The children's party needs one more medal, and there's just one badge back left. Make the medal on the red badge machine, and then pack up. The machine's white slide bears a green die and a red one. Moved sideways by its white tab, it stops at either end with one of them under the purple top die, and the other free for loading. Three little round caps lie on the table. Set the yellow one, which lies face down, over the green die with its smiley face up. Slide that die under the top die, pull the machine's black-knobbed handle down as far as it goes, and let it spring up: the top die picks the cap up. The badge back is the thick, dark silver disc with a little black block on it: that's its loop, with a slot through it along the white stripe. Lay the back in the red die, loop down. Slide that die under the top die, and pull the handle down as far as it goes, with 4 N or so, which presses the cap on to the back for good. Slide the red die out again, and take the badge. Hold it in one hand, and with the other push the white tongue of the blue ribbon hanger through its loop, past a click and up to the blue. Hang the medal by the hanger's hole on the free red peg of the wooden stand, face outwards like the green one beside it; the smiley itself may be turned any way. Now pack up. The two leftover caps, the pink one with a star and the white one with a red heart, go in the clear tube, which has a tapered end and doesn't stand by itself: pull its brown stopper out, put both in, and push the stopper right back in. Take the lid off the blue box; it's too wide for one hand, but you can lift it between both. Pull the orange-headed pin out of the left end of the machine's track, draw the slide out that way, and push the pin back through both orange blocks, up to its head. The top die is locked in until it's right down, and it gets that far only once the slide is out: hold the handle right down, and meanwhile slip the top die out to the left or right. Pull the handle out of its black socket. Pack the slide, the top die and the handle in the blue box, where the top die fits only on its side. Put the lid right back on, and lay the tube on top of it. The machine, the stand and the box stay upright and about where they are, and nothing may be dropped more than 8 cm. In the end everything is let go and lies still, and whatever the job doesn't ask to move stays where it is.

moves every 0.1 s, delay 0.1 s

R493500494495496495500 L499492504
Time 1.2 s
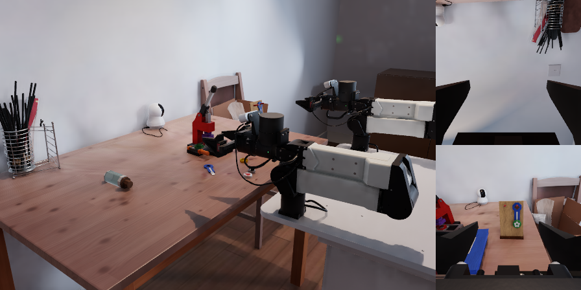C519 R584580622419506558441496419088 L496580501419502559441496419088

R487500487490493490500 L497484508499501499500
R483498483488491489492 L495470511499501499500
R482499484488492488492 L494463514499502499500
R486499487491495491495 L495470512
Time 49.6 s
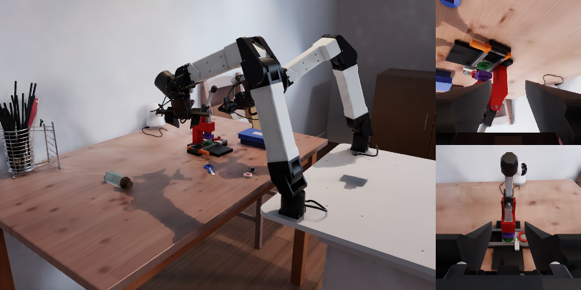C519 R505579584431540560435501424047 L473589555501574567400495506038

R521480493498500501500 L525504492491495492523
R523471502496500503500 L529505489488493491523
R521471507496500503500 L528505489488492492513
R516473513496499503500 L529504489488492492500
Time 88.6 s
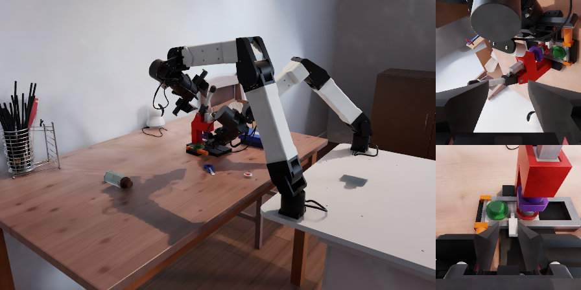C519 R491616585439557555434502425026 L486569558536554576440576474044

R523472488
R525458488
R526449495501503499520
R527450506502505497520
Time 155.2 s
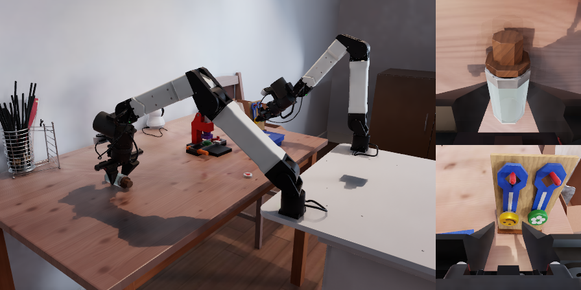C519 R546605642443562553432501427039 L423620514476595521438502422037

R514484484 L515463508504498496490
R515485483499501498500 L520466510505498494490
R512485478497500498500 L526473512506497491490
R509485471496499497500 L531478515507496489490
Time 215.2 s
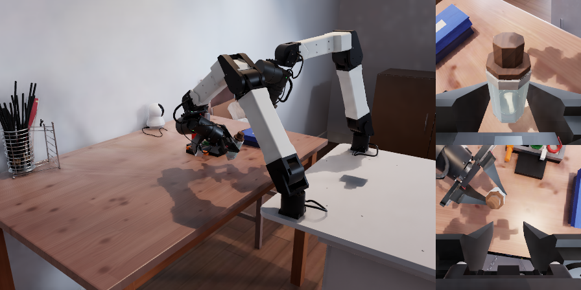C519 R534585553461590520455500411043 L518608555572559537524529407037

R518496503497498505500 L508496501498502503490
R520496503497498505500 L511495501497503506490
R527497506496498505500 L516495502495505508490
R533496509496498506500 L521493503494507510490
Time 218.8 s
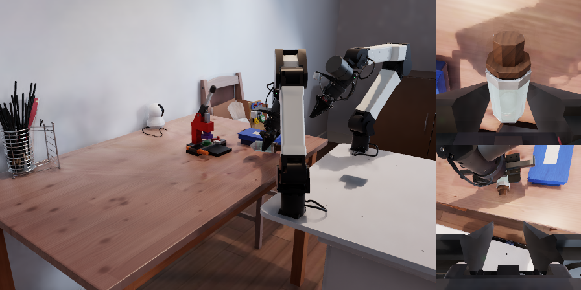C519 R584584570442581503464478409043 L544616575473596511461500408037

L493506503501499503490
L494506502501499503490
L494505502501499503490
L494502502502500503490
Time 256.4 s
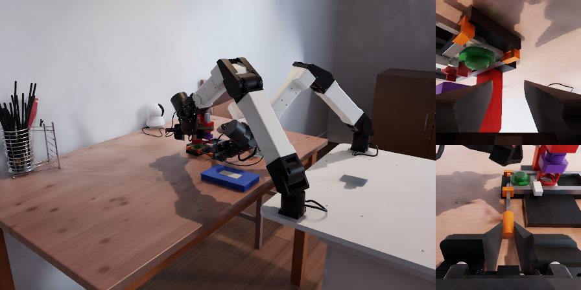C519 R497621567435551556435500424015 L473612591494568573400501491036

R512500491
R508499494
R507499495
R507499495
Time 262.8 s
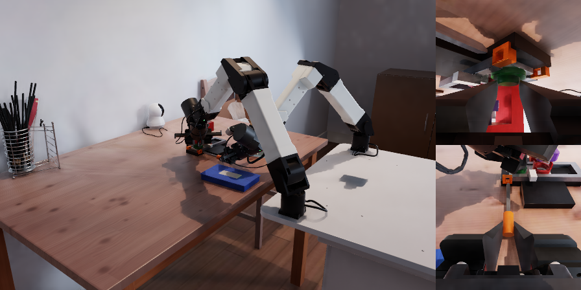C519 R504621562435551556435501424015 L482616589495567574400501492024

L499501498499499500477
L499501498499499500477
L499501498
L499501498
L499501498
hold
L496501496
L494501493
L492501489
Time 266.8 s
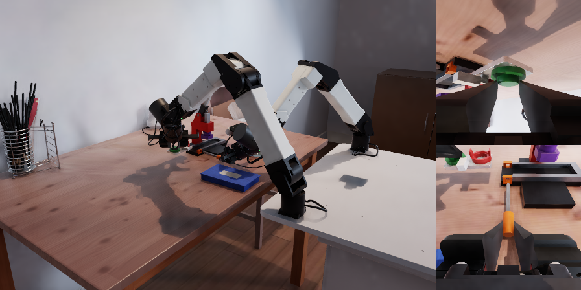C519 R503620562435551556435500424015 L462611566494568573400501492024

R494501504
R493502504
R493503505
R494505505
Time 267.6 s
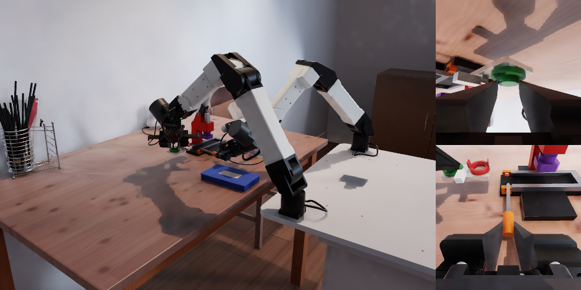C519 R500619565435550557434500425015 L462611566494568573400501492024

R494506504
R494506504
R493506504
R494507503
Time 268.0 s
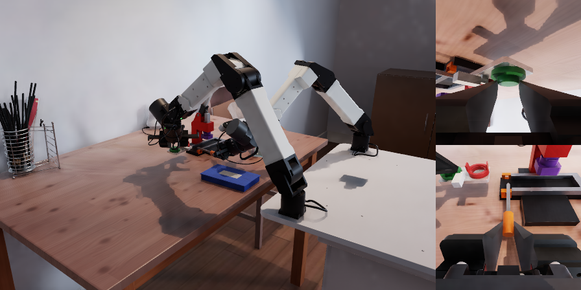C519 R497619567435550557434500425015 L462611566494568573400501492024

R494507504
R494507504
R494507504
R494507504
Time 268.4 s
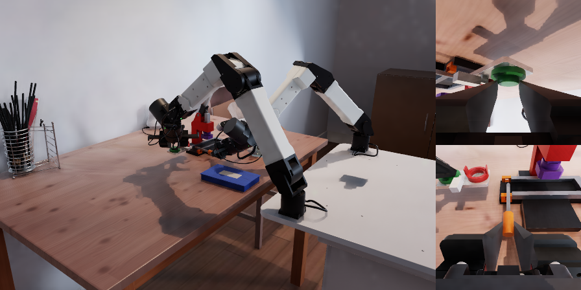C519 R495619569435550557434500425015 L462611566494568573400501492024

R493507504
R494507503
R494507504
R494507504499498498490
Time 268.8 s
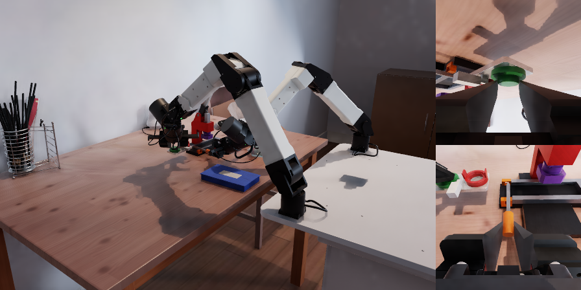C519 R493619571435550557434500425015 L462611566494568573400501492024

R494507504
R494507504
R494508503
R494508503
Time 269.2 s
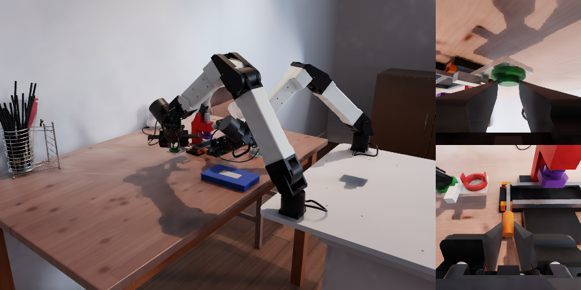C519 R491618572435550557434500425015 L462611566494568573400501492024

R494507504
R494508504
R494508504
R494508504
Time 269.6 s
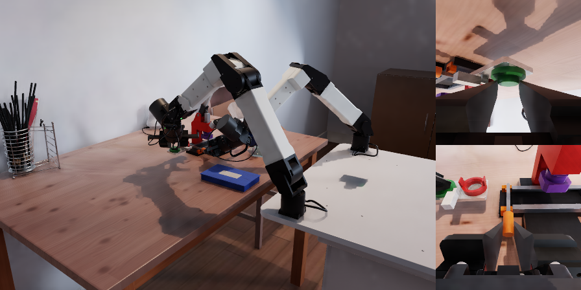C519 R489618574435550557434499425015 L462611566494568573400501492024

R494508504
R494508504
R494508504
R500500500500500500490
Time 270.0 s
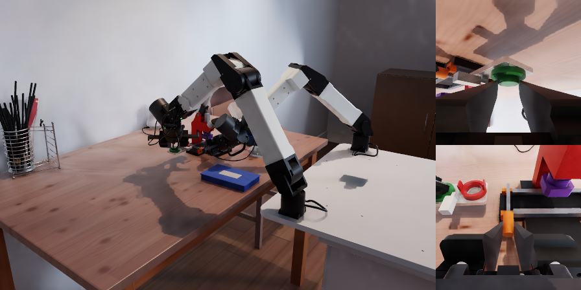C519 R488618575435550557434500425015 L462611566494568573400501492024

R500500500
R499501502
R499502501
R499502501
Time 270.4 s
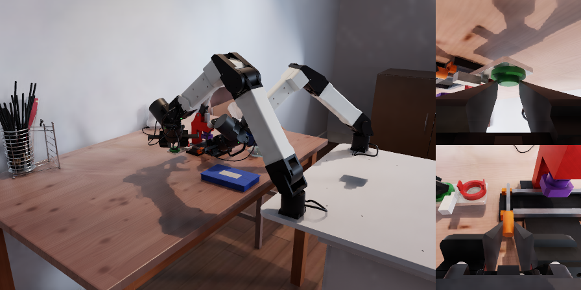C519 R488618575435550557434500425015 L462611566494568573400501492024

R499501501500500499518
R499501501500500499518
R499501501500500500514
R500503500
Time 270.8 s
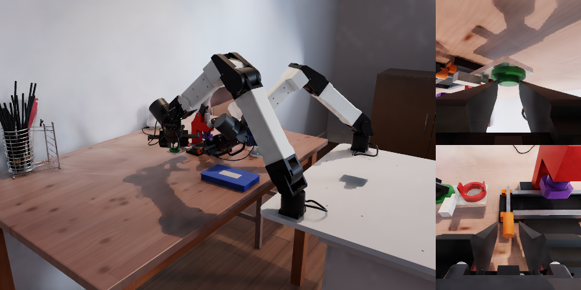C519 R488618576435550558434500425031 L462611566494568573400501492024

R500503499
hold
hold
hold
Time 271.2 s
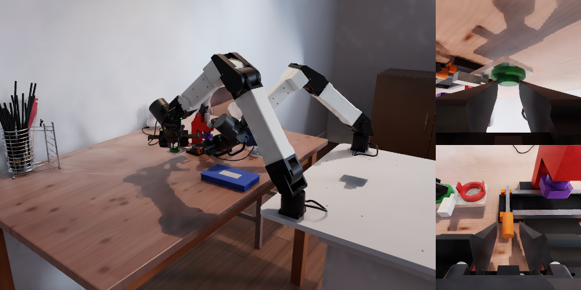C519 R488618576435550558434500425031 L462611566494568573400501492024

hold
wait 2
R499499500499498498500
R498498500499497497500
R499498501499498498468
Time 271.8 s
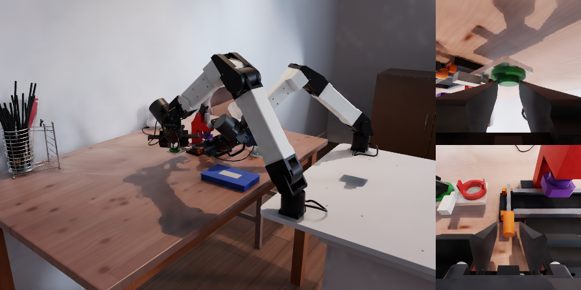C519 R487619575435552556435501424031 L462611566494568573400501492024

R500497501500500499468
R500497501500500500483
R500497501500500500486
R500497501500500501486
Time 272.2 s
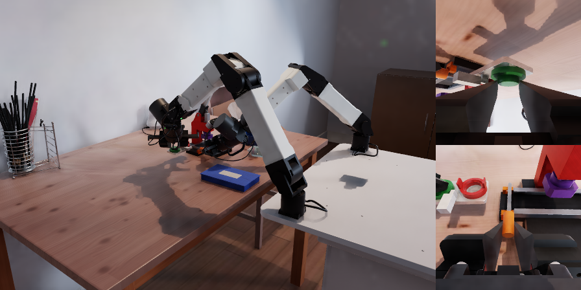C519 R487619575435552556435502424015 L462611566494568573400501492024

R500497501500500500486
R499497500
R500497500
R500498501
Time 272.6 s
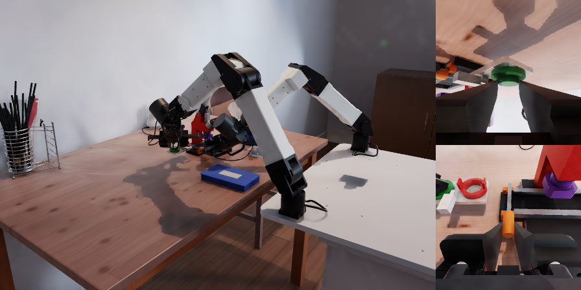C519 R487619575435552556436502424015 L462611566494568573400501492024

hold
hold
hold
R503500498
R506499496
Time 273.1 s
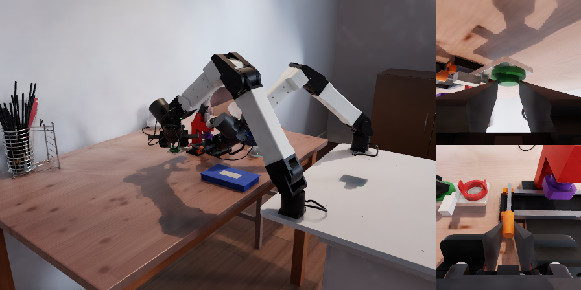C519 R488618575435552556436502424015 L462611566494568573400501492024

R509498492
R511498488
R514499485
R516499485
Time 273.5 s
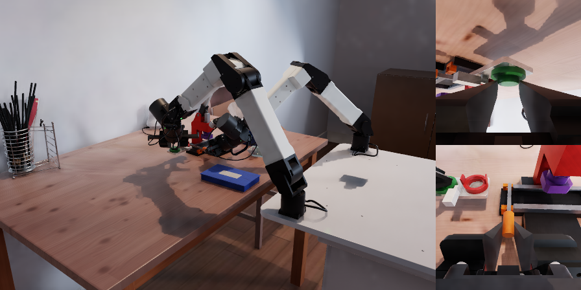C519 R491618573435553555436502423015 L462611566494568573400501492024

R517499486
R517499486
R516499487
R514499489
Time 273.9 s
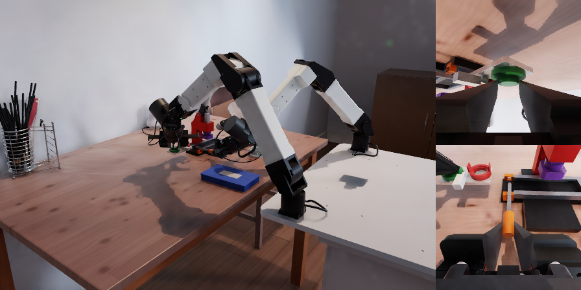C519 R497618567435553555436502423015 L462611566494568573400501492024

R511498492
R509500494
R508501495
R507502494
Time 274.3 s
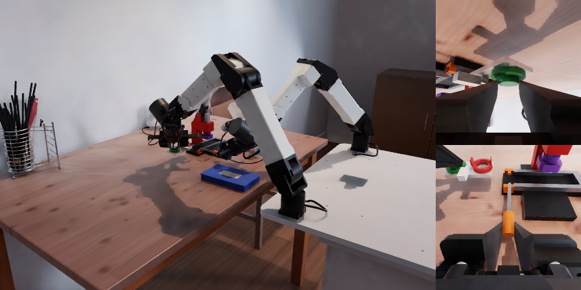C519 R501619564435553555436502423015 L462611566494568573400501492024

R505501496
R504502497
R503504498
R503506497
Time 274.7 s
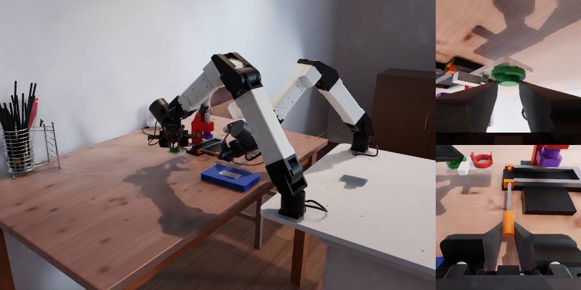C519 R502619563435553555436502423015 L462611566494568573400501492024

R502505498
R502504499
R502503500
R501502500
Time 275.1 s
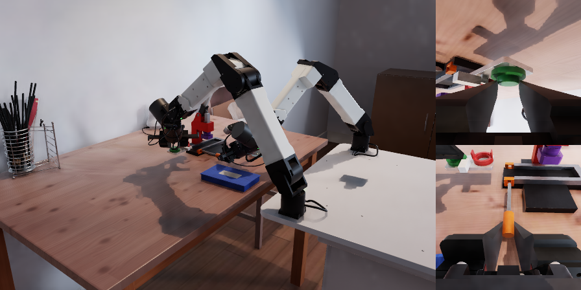C519 R502620562435553555436501423015 L462611566494568573400501492024

R501502500
R501502500
hold
hold
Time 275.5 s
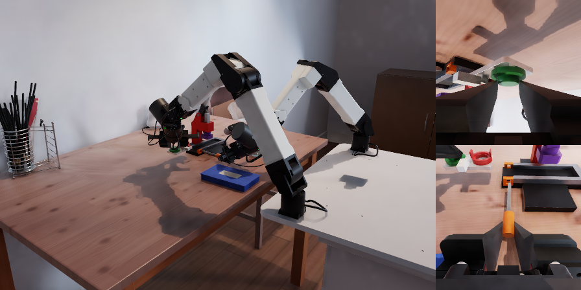C519 R503621562435552555436502423015 L462611566494568573400501492024

hold
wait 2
R499502500
R498503501
R497502502
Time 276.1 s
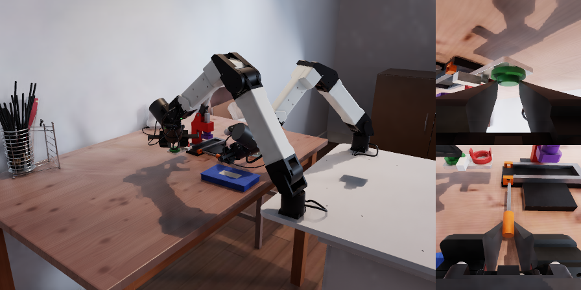C519 R503621562435552556435502424015 L462611566494568573400501492024

R496501503
R496500504
R496500504
R497500502
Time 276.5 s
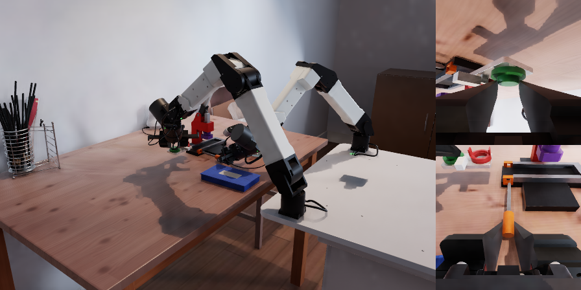C519 R502622563435552556435501424015 L462611566494568573400501492024

R498500501
hold
hold
hold
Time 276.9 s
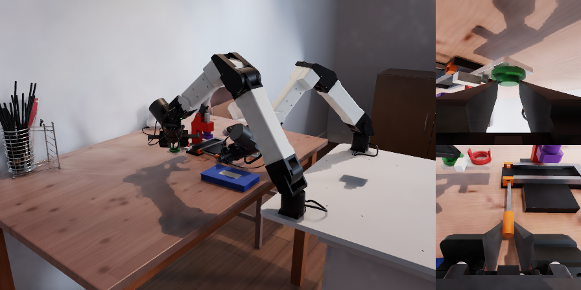C519 R501622563435551556435502424015 L462611566494568573400501492024

hold
hold
hold
hold
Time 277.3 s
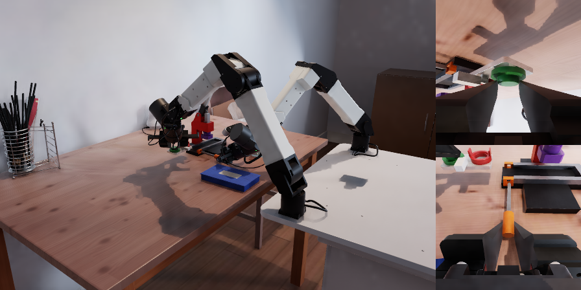C519 R501622563435552556435502424015 L462611566494568573400501492024

R499500501
R497500503
R496500504
R496500503
R497500502
R497500503
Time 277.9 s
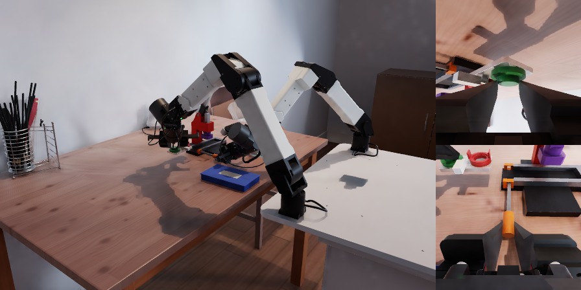C519 R500622565435552556435502424015 L462611566494568573400501492024

R496500503
R496501504
R496501504
R496500504
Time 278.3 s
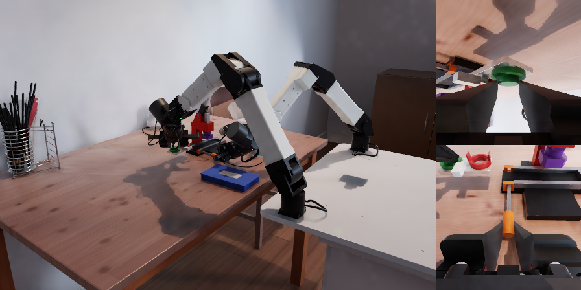C519 R498622566435552556435501424015 L462611566494568573400501492024

R497500503
R497501503
R498501502
hold
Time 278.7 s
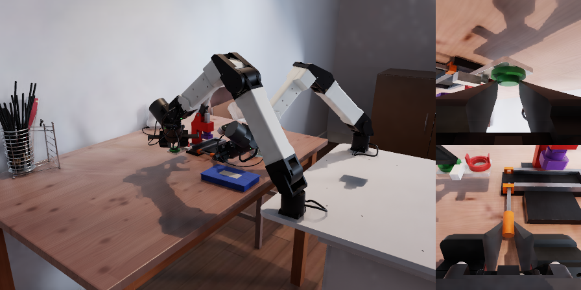C519 R497621567435552556435501424015 L462611566494568573400501492024

hold
hold
R498500502
R496500504
R496500504
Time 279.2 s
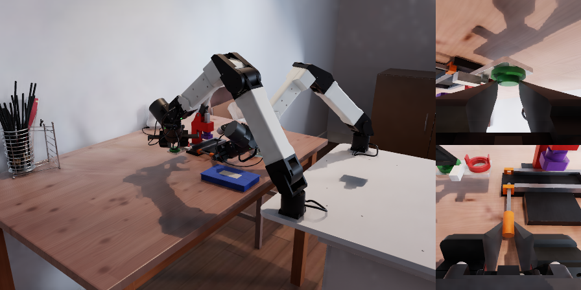C519 R496622567435552556435501424015 L462611566494568573400501492024

R496500504
R495500504
R496500503
R496500503
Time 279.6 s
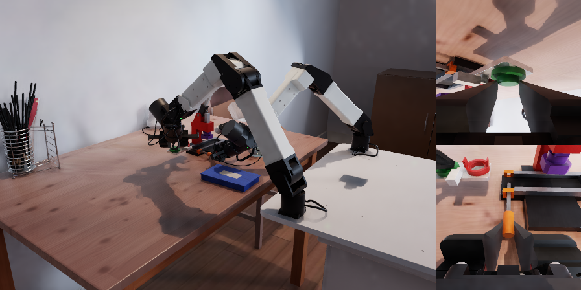C519 R495621569435552556435501424015 L462611566494568573400501492024

R495500504
R496501504
R496501504
R496500504
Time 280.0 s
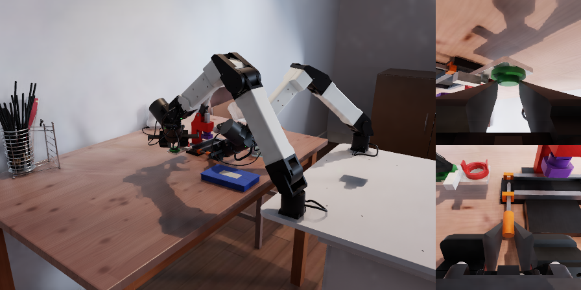C519 R493622570435552556435501424015 L462611566494568573400501492024

R496500503
R496500503
R495501504
R496501503
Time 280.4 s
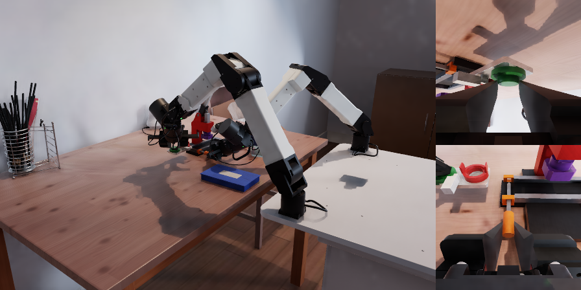C519 R491621572435552556435501424015 L462611566494568573400501492024

R496500503
R496501503
R497501503
R496501503
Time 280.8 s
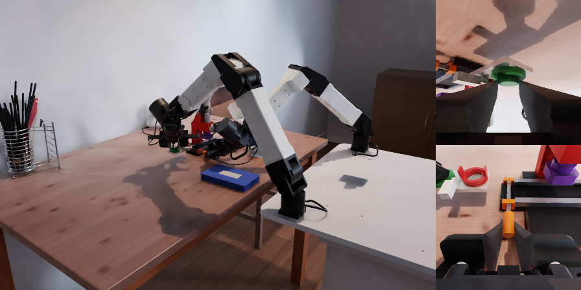C519 R490621573435552556435501424015 L462611566494568573400501492024

R495500504
R497501503
R496501503
R495501504
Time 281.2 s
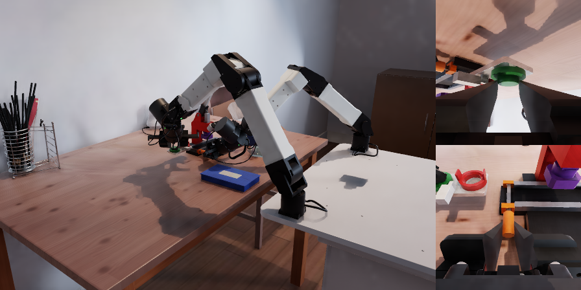C519 R488621574435552556435501424015 L462611566494568573400501492024

R497501503
R497501503
R495501504
R495501504
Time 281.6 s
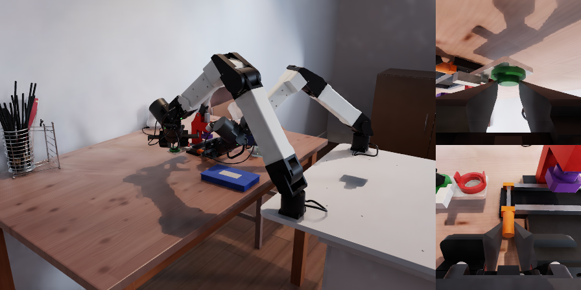C519 R487621575436552556435503424015 L462611566494568573400501492024

R500500500500500500490
hold
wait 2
R499501501500500500518
R499501501500500500518
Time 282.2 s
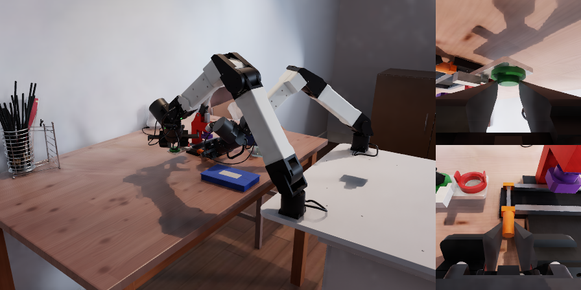C519 R487622575436552557435503424017 L462611566494568573400501492024

R500500501500500500513
R502502500
R502502500
R502502500
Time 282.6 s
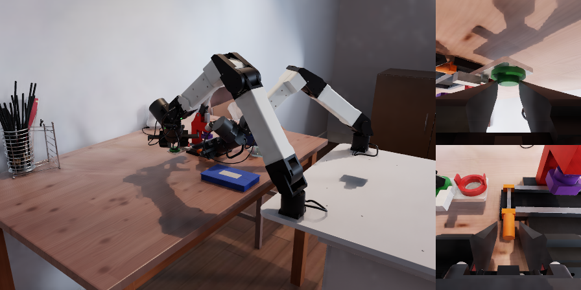C519 R487621576435551556435502424031 L462611566494568573400501492024

R502502500
R502501500
R502501500
R501501500
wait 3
R506497496 L500490499500499499490
R510494492 L500480498
R519486488 L500482491496494496490
R525479486 L499490484493489492490
R517479490499500503500 L499500484493489493490
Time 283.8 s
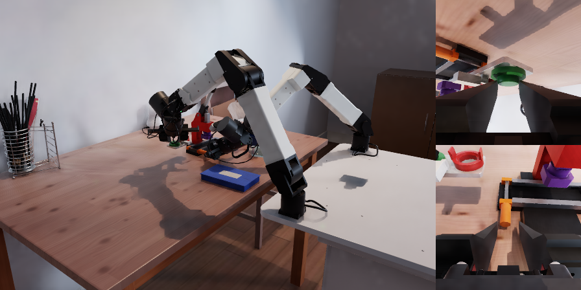C519 R493620573437553557436506423031 L462605565494569572401503489024

R516476494498500505500 L499501485493489494490
R521472497498500506500 L500500486494489494490
R524466495498499507500 L501499485493488493490
R512473495498499507500 L500500489495492495490
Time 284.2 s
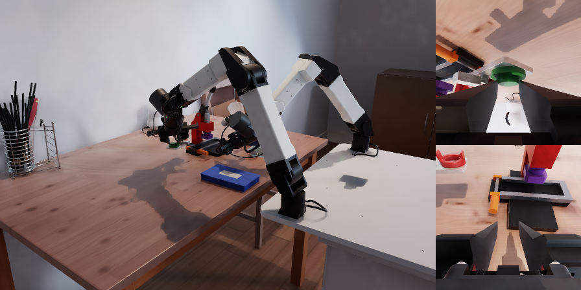C519 R503614571437554556437507423031 L462605560490575565404509475024

R513475499497499506500 L501500489495492496490
R520474502497499506500 L503499489494490496490
R524468501497498507500 L504499487493487495490
R511475497497498507500 L502501490495491496490
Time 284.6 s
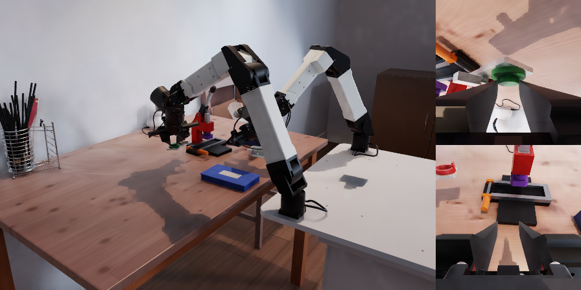C519 R514605572434552554439505421031 L462604555487580558409513462024

R511477502497498506500 L505502491495491497490
R518476508498498506500 L506501490494490497490
R522470511498497506500 L507500489493488496490
R511476506497497506500 L505500492495491497490
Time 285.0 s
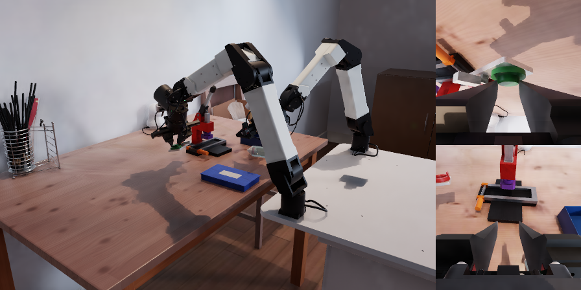C519 R521600575432551553440503420031 L464605553485584553413514453024

R512477506497497506500 L506502492495490498490
R518476508497497506500 L508502491494489498490
R522470511498497506500 L509501491494487497490
R512477506498497506500 L506500493496490498490
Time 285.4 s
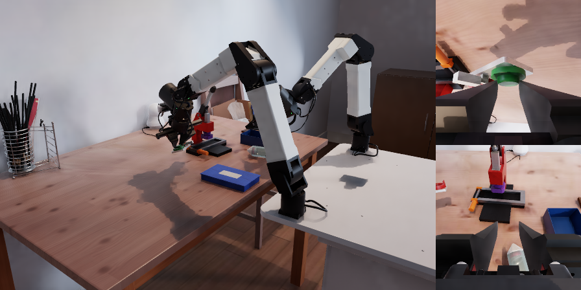C519 R531593579429550550443500418031 L467605550481587545421514440024

R501486501498498504500 L509501491494487498490
R496492498498499504500 L513501490492483499490
R495491498498499504500 L517502490491480499490
R495490498498499504500 L517502490492478500490
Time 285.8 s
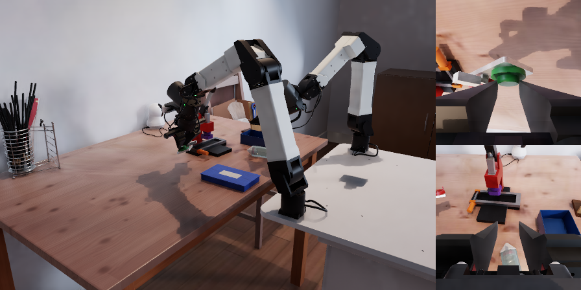C519 R533592580428550549444500417031 L471605549477590537431512429024

R495490497498499504500 L516503490492477501490
R495490497498499504500 L516502491492477502490
R495492498498500504500 L515502493493477504490
R497495499 L515502493493477505490
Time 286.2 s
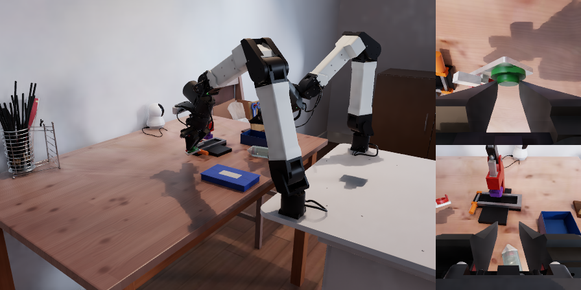C519 R532590580427549548444498417031 L478606547470593522451505413024

R499497499 L513502495493477507490
L511502495494477508490
L508502497495478510490
L505501497495478512490
